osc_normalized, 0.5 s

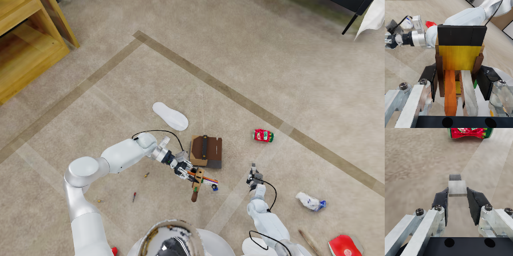R 503 -424 50, 84 -15 -52, -19 -98 -1, 24. L 378 -84 343, -50 -83 -27, -79 31 52, 44. Camera 80 -30 1531, 43 -2 -90, -1 -100 2

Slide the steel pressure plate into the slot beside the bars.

[-0.213, 0.341, 0.487, 0.186, 0.108, 0.485, 1.00, 0.000, 0.000, 0.000, 0.000, 0.000, 0.000, 1.00]
